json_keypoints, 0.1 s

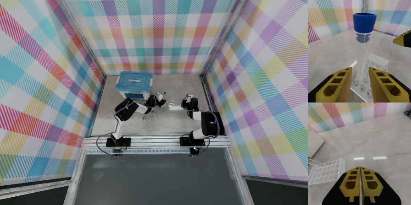R 363 -277 77, 84 18 -51, 7 -97 -23, 0. L 390 -86 80, 63 -71 -33, -75 -67 1, 34. Camera -173 -3 963, 51 1 -86, -1 -100 -2
{"right": {"points": [262.0, -298.6, 138.1, 362.5, -266.9, 79.8, 363.9, -286.2, 75.1]}, "left": {"points": [314.3, -0.9, 119.4, 369.5, -103.7, 80.6, 409.6, -67.8, 80.0]}}

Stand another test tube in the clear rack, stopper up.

{"right": {"points": [235.8, -263.6, 153.5, 323.9, -218.9, 84.6, 322.8, -236.3, 74.8]}, "left": {"points": [310.7, 4.9, 131.4, 366.5, -99.6, 98.6, 406.9, -64.1, 98.1]}}
